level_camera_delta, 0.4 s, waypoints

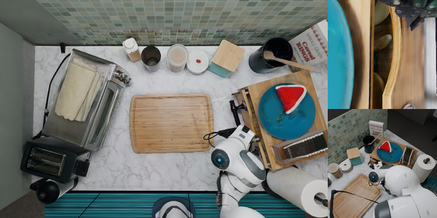R 400 979 -84, 59 79 17, -76 61 -21, 0. Camera 1071, -1 100 4, 100 1 0

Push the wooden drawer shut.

R520496507500499499500
